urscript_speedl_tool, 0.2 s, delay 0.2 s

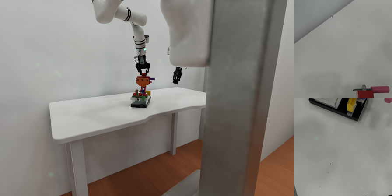R 198 144 1042, -21 98 -7, -25 1 97, 33. L -20 81 998, 10 87 48, 98 0 -20, 28. Camera 273, 0 24 97, 100 0 0

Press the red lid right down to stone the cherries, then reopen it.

speedl(in_tool([0.000, 0.000, 0.000, 0.00, 0.00, 0.00]), a=5) # right
rq_move(116) # right
speedl(in_tool([-0.108, 0.000, -0.048, 0.01, 0.29, 0.04]), a=5) # left
rq_move(169) # left
